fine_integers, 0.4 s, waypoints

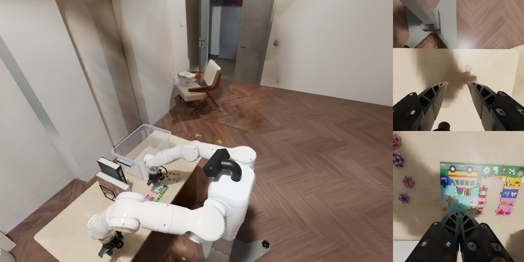R 551 -45 21, 6 1 -100, -12 99 0, 0. L 419 393 72, 0 0 -100, -11 99 0, 39. Camera -158 501 1169, 43 -67 -61, -84 -54 0
55124,-4535,2123,-1923,30729,128,0,41934,39277,7178,1678,-31342,-6,3918

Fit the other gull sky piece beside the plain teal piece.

53652,-4588,1747,-1936,31224,-37,0,41939,39275,7181,1681,-31347,-17,3966
